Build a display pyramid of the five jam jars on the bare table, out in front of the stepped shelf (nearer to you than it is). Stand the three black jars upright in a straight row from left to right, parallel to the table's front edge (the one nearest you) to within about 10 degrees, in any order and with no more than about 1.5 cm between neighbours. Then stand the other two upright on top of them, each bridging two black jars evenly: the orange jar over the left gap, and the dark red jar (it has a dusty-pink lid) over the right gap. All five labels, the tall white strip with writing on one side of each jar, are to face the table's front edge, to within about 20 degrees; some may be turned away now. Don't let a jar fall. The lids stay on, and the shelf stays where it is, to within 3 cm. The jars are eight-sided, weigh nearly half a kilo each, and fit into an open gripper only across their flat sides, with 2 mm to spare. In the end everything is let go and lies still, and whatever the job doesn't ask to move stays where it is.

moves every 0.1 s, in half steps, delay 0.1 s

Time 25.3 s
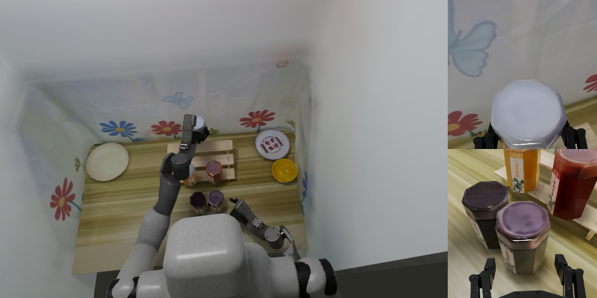C563 R493793334429542557562499578072e580744229 L466740404514545588599500484070e425750286

L499354514506510501490
L497364514506508499490
L497376514506506501490
L486412499504506502490e437430542
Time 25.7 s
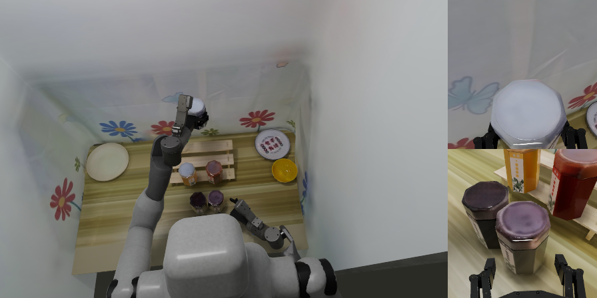C563 R493793334429542557562499578072e580744229 L468715406521544587597499477070e422739298

L486436484504508502490e440450520
L476488465504506502490
L475522451504506502490
L473562431500508500490e417524429
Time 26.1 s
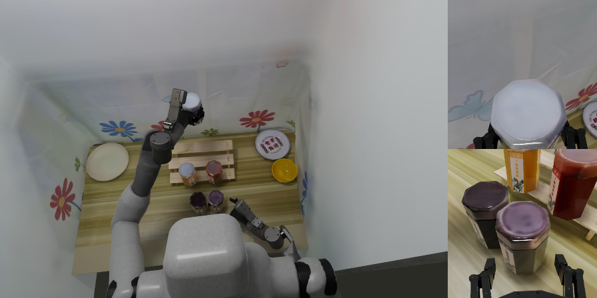C563 R493793334429542557562499578072e580744229 L465707401525543587596500472070e410732300

L468572420500508500490e397518407
L463584414500510502490
L467586410500510502490
L463588410500510502490
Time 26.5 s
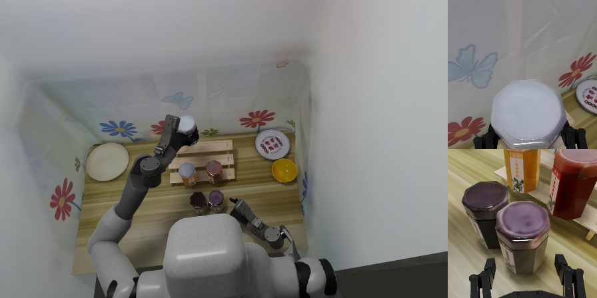C563 R493793334429542557562499578072e580744229 L459724383532543585593500464070e390734278

L465588410500510500490e414466366
L463590410498508502490e422446365
L465590408498510502490
L467588408498510502490
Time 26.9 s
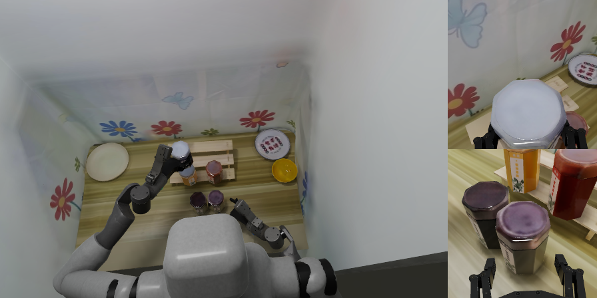C563 R493793334429542557562499578072e580744229 L453739368538542583591500458070e376728256

L463592408498510502490
L466592406496510502490
L466596404496510504490e469366471
L470596404496512502490e478368518
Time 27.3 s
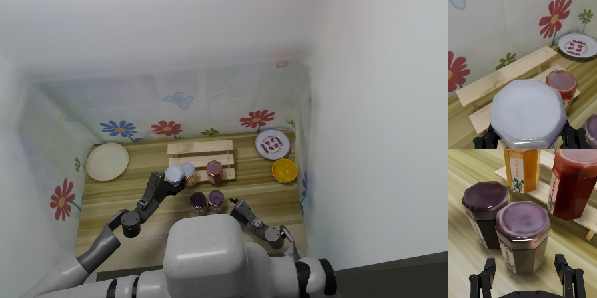C563 R493793334429542557562499578072e580744229 L445757348544541580587501451070e366704240

L470598404494512501490
L466598418496510504490
L477594433498508502490e502526478
L497594474496508500490
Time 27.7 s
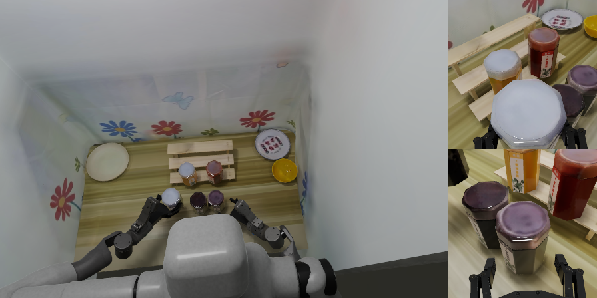C563 R493793334429542557562499578072e580744229 L441776332551542575583501444070e366696239

L515594508498506500490
L520570538502502496490e565662420
L521556544502502496490e563630456
L508532539
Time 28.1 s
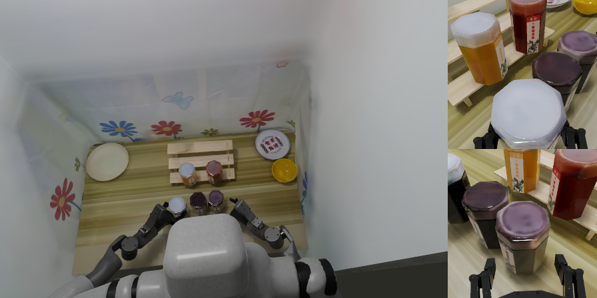C563 R493793334429542557562499578072e580744229 L445792333555544571579500439070e372716229

L507518525
L507504513
L501500506
L500496504
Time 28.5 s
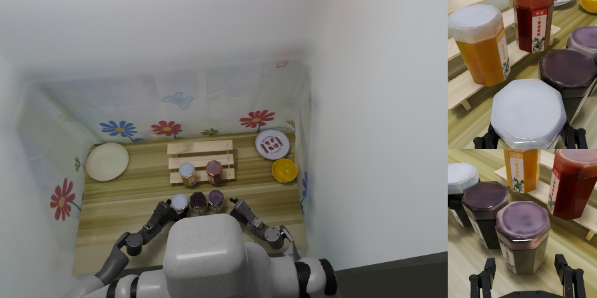C563 R493793334429542557562499578072e580744229 L446796337555543572579500439070e377725228

L500496502
L502494502
L502494504
L502494502
L500496502
hold
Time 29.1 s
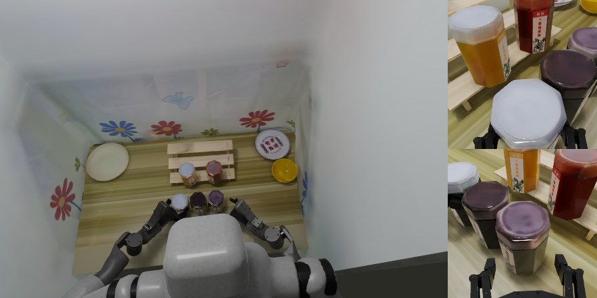C563 R493793334429542557562499578072e580744229 L447795337555543572579500439070e377725228

hold
hold
L502506500
L506512501
L506514501
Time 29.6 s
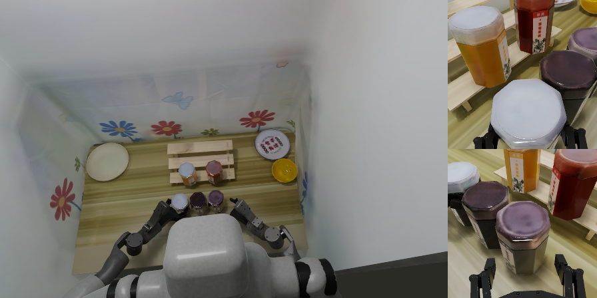C563 R493793334429542557562499578072e580744229 L447796337555543572579501439070e377726228

L502512500
L500506500500502500514
hold
hold
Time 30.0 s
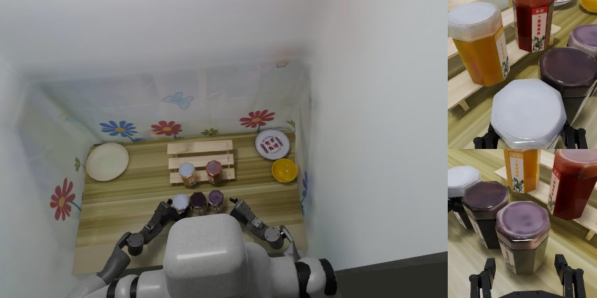C563 R493793334429542557562499578072e580744229 L447797338555542572579501439071e378727228

L498508496
L498508496
L498506496
L495502491
L489498487
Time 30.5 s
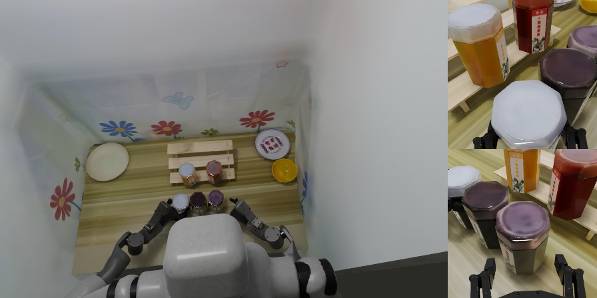C563 R493793334429542557562499578072e580744229 L447797337555542572579501439071e377727228

L484488480
L479484474
L476480463
L472480459
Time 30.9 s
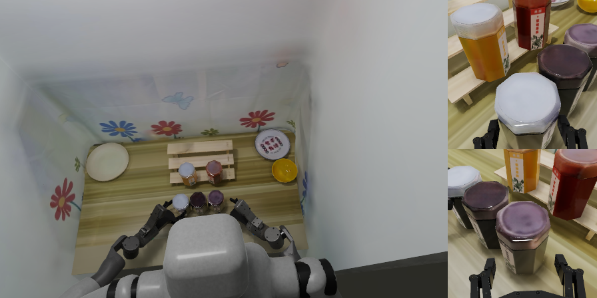C563 R493793334429542557562499578072e580744229 L443794332555542572579501439071e374719227

L477486467
L484492478
L493496491
hold
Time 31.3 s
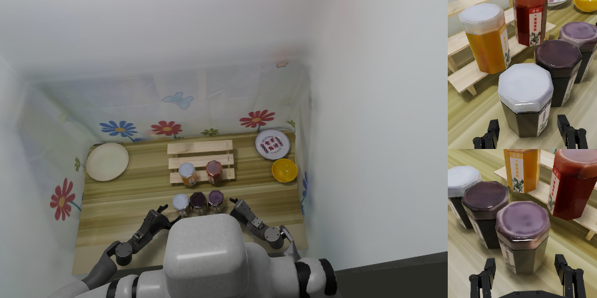C563 R493793334429542557562499578072e580744229 L439792328555543571579501439071e370711227

hold
hold
L500490500
L500482500500504500500
L500462500500510500500
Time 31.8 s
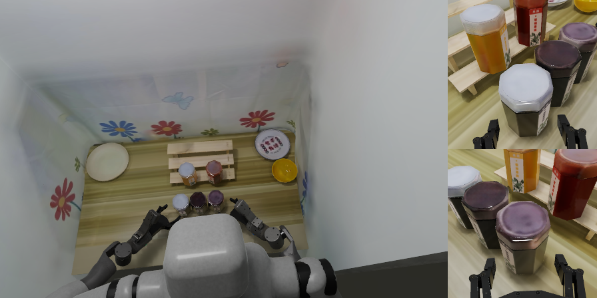C563 R493793334429542557562499578072e580744229 L439791328555543571579500438071e369709228

L500448502500512500500
L502436520500520502500
L500432536500526502500
L491442569502528502500
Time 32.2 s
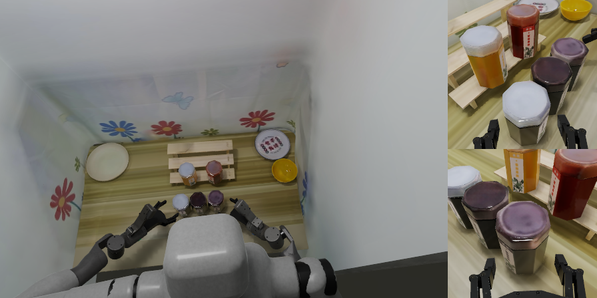C563 R493793334429542557562499578072e580744229 L440778331565543563570499429071e366701235

L490470557504518502500
L485464589506510497500e527612493
L488476593502520500500e532618540
L484472617506518499500
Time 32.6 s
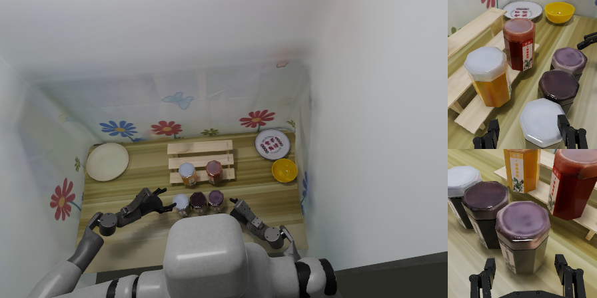C563 R493793334429542557562499578072e580744229 L438775341573545552559499419071e369711236

L486478599504516498500
L489484581502512498500
L492490553502508498500
L496494534
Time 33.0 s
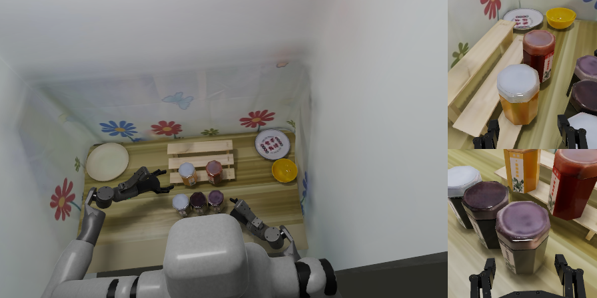C563 R493793334429542557562499578072e580744229 L436772358578543544549500413071e374727249

L496498516
L499500506
hold
hold
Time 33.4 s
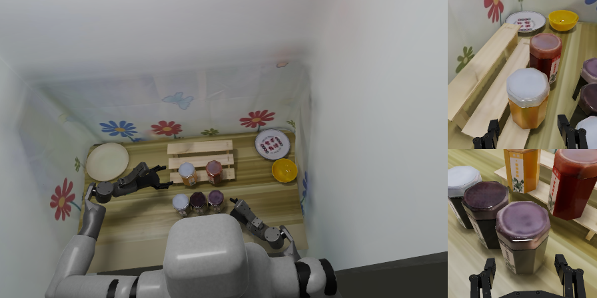C563 R493793334429542557562499578072e580744229 L436771361579543544549500413071e376729253

hold
L512520503
L523538506
L537552512
L544558519500498500500
L544546521
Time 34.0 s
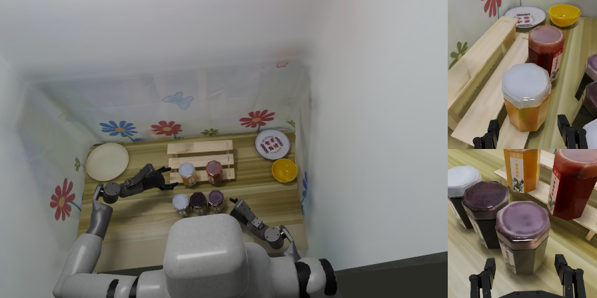C563 R493793334429542557562499578072e580744229 L441779363579543544549500413071e379733255

L538530518
L530514519
L528506517
L528504517
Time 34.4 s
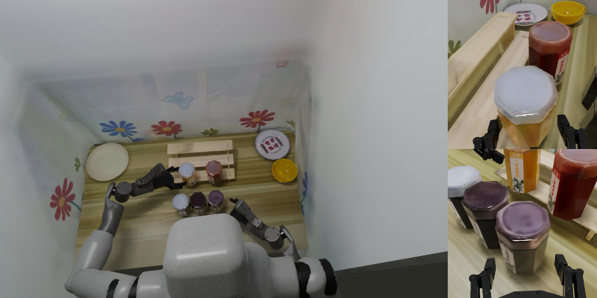C563 R493793334429542557562499578072e580744229 L448785366579543544549500413071e384738259

L528504517
L523504514
L515502510e515514506
L508502505500498500460e510510501
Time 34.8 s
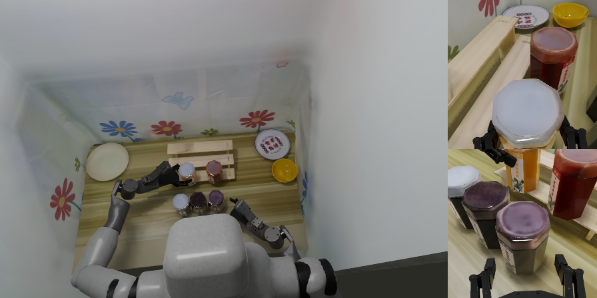C563 R493793334429542557562499578072e580744229 L453786369578543544549501413071e386740262

L502500502500498498460
L500500500500500500460
L500500500500500500460
L500500500500500500460
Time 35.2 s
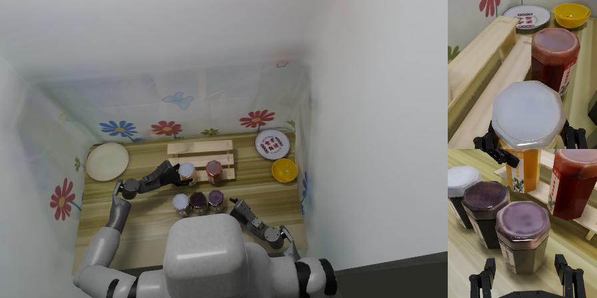C563 R493793334429542557562499578072e580744229 L454786370578543545550500413070e387741262

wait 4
L500490496500502500490
L501480494500504500490
L503452486500510500490
L506426483502516498490
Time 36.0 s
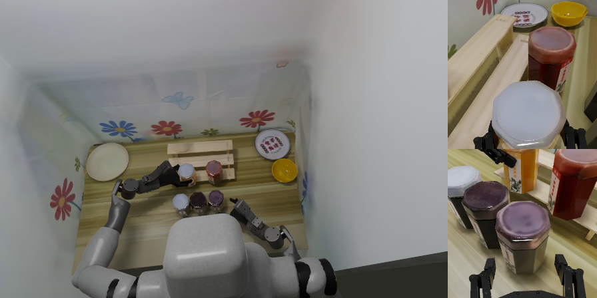C563 R493793334429542557562499578072e580744229 L454784367580545541547498412070e385739262

L505396472506522499490
L506382462504524498490
L509392453504524498490
L508412447506524499490
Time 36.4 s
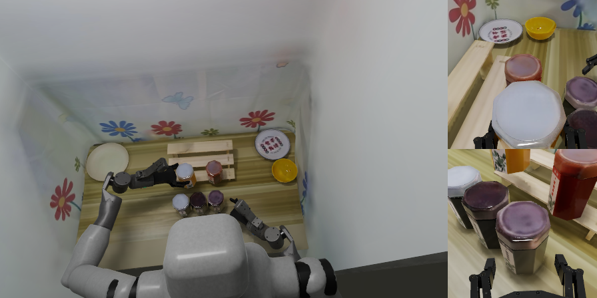C563 R493793334429542557562499578072e580744229 L455765359586543528532499405070e380733261

L509458431504522500490
L510490423502520500490
L512524425500518500490
L509536437500516498490
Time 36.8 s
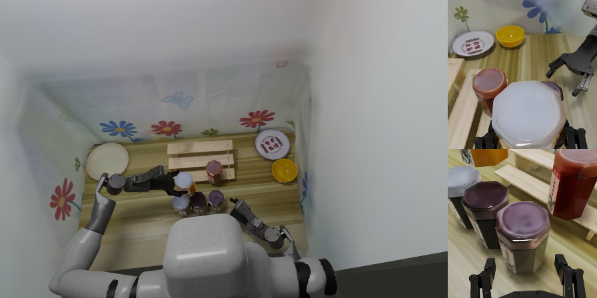C563 R493793334429542557562499578072e580744229 L457762344589544516518500402070e376729257

L507530456500512498490
L505520472500508500490
L501506490e492486501
Le492486503
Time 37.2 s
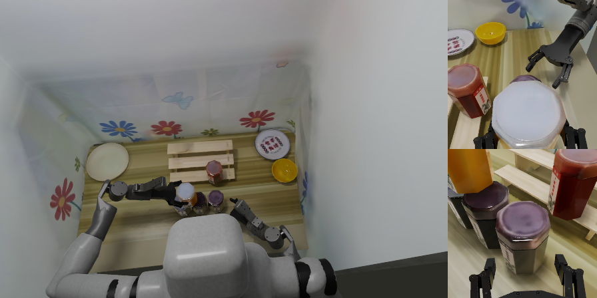C563 R493793334429542557562499578072e580744229 L458767338589543510512499401070e375728254

L500494504
L502492504
L502492504
L502494502
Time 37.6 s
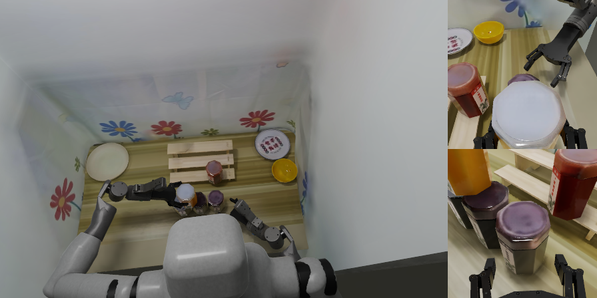C563 R493793334429542557562499578072e580744229 L457767337589544510511500401070e375727255

L502494502
L502496500
hold
hold
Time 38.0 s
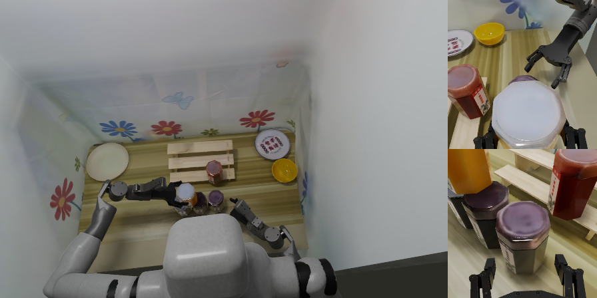C563 R493793334429542557562499578072e580744229 L458767337590543510511500401070e375727255

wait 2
L500506500
L500514498
L498516498
L500516498
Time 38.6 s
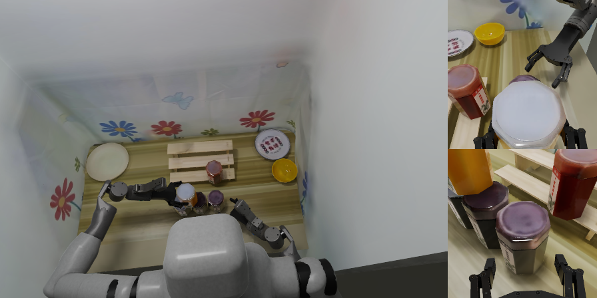C563 R493793334429542557562499578072e580744229 L458768337590543510511501401070e375727255

L500510500500500500514e495492506
L500506498e494490503
L496506498
L498508498
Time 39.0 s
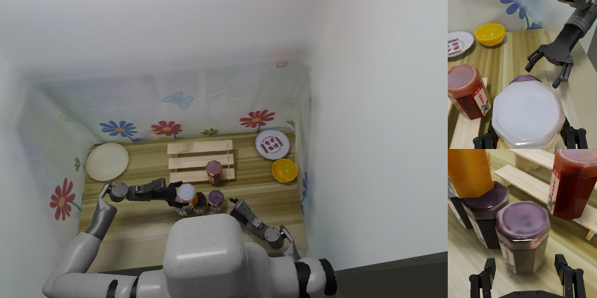C563 R493793334429542557562499578072e580744229 L458768338590542511511501401071e374726255

L498508498
L498508498
L490502497
L482498498
L468490497
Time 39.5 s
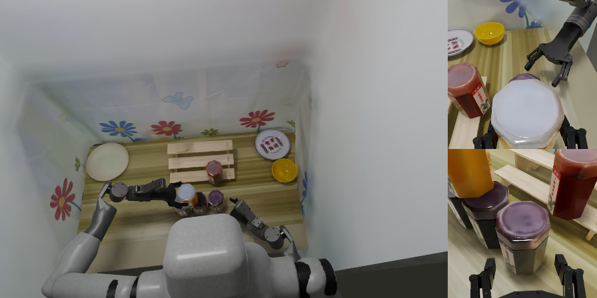C563 R493793334429542557562499578072e580744229 L456768337590543510511501401071e373725254

L458484498
L440476496
L428470494e475448487
L426472494e475446489
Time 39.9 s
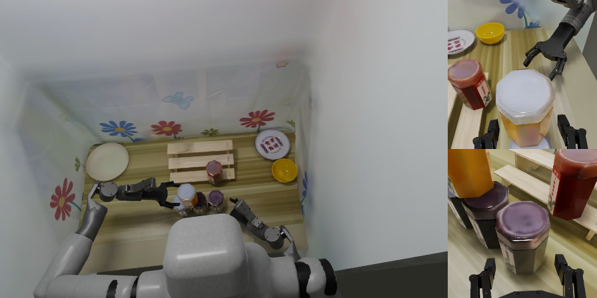C563 R493793334429542557562499578072e580744229 L448764336590542510511501401071e371721253

L430476495
L450482495
L466488496
L486494497
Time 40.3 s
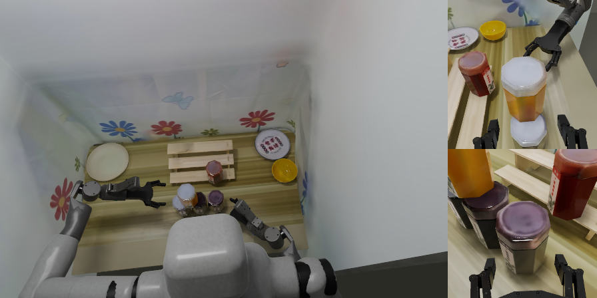C563 R493793334429542557562499578072e580744229 L436759335590543510511501401071e368713251

L494500499
hold
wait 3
R500492500500498500500
R500484500
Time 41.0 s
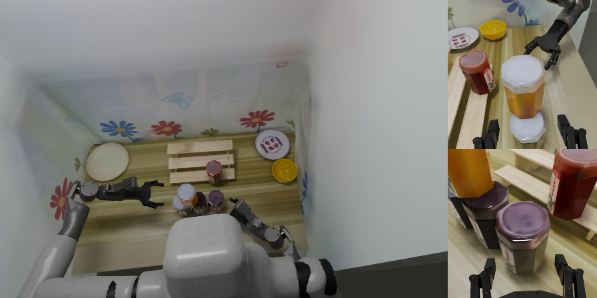C563 R493793333429542557562499578072e581744229 L435759335590543510511501401071e367712250

R500464502500496500500
R500448500500494500500
R502426516500490500500
R505414529500488500500
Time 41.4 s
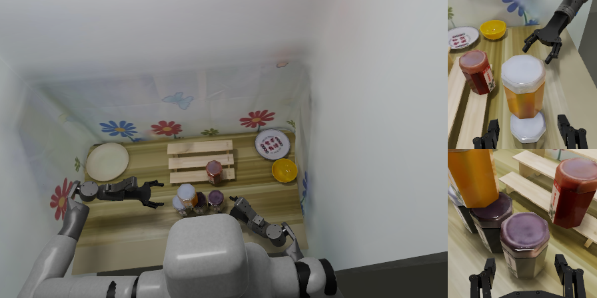C563 R493784333427544552558501581072e583744233 L435759335590543510511501401071e367712250

R513414568504488500500
R519426590504488500500
R523450607506488499500
R523470605504490498500
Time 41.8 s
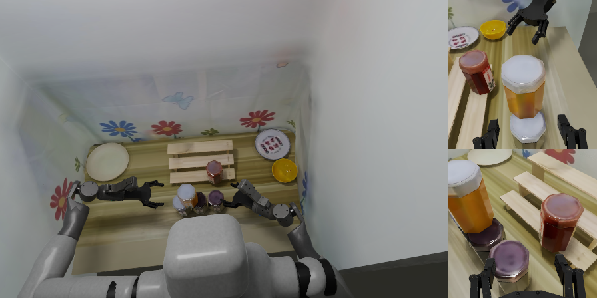C563 R495771345422543546551501586072e586746244 L435759335590543510511501401071e367712250

R521496589502492498500
R515510570502494500500
R508516543
R503512526500498500500
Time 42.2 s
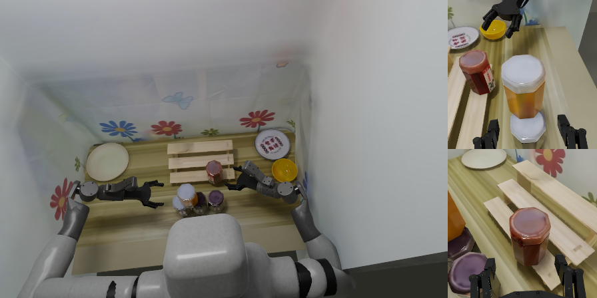C563 R499772362420543542546499589072e586748261 L435759335590543510511501401071e367712250

R499504510
R500500504
hold
hold
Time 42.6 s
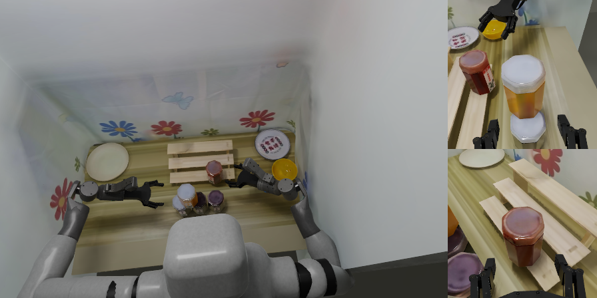C563 R499772363420543541546499589072e586749263 L435759335590543510511501401071e367712250

R487518507
R476538514500496500500
R464558520
R455566525
R455552523
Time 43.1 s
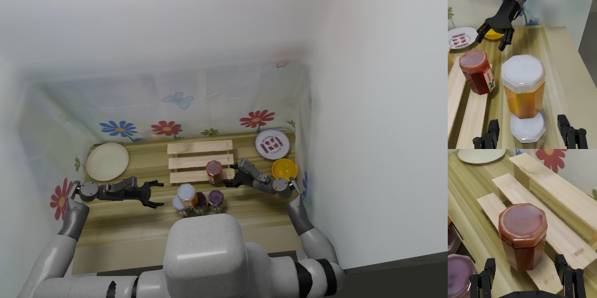C563 R494781366419543540544499590072e582750267 L435759335590543510511501401071e367712250

R462532520
R468514519
R468508515
R470504515
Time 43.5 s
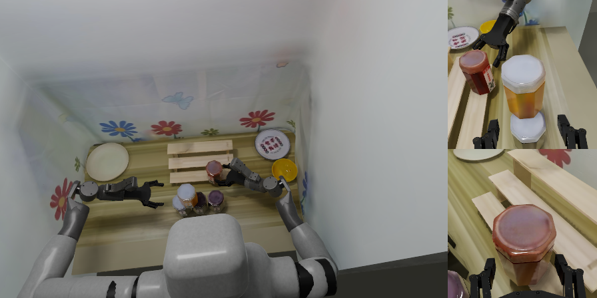C563 R486787370419543540544500590072e576753271 L435759335590543510511501401071e367712250

R470504515
R477504512
R483504510
R491504505500498500460
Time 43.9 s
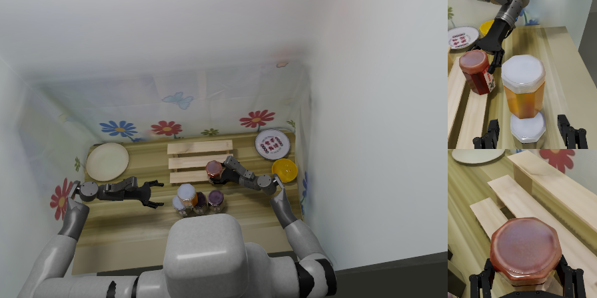C563 R481788372419542540544500590072e572754274 L435759335590543510511501401071e367712250

R498502502500498500460
R500500500500500500460
R500500500500500500460
R500500500500500500460
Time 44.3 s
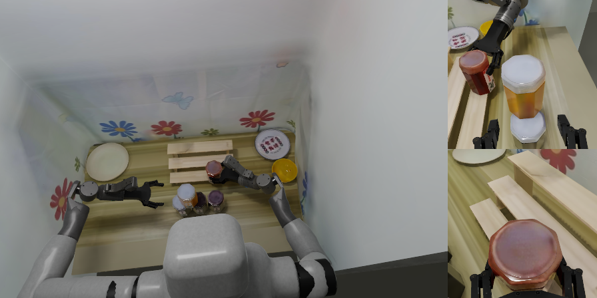C563 R481788373418542539543500590070e571754275 L435759335590543510511501401071e367712250

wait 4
R500492500500498500490
R502484498500496500490
R504462496502490500490
R506438497502486500490
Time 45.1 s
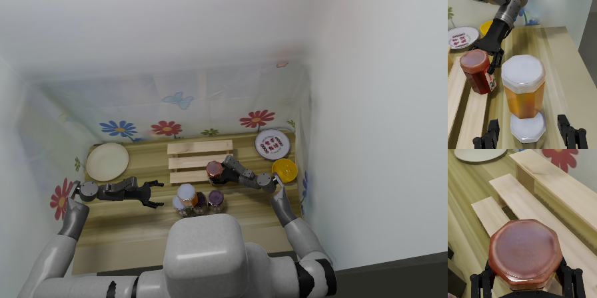C563 R481787372418544537541500591070e573753276 L435759335590543510511501401071e367712250

R508408497504480502490
R511392495504474502490
R504396482506470503490
R497406470506470503490
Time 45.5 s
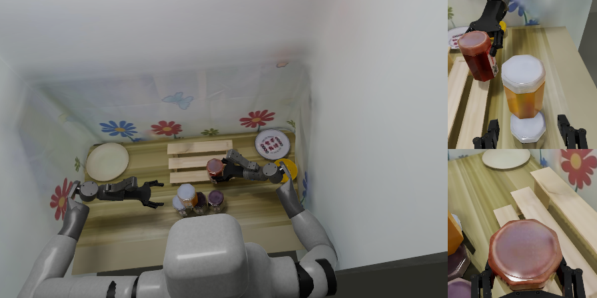C563 R483772368413544523526501597070e578749282 L435759335590543510511501401071e367712250

R484442446504472500490
R473472431502474500490
R467498414500472502490
R467510410502472502490
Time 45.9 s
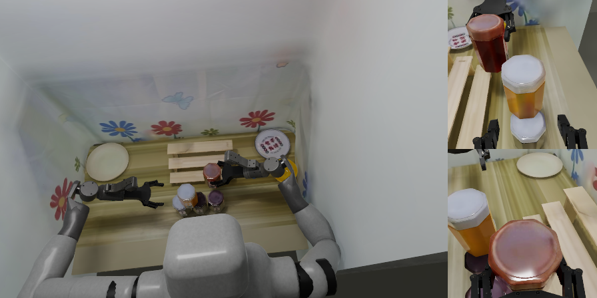C563 R479764355410543504504500600070e581746285 L435759335590543510511501401071e367712250

R476518423502478502490
R484520438500482502490e519492494
R492516459500488500490e520488502
R495508475502492500490
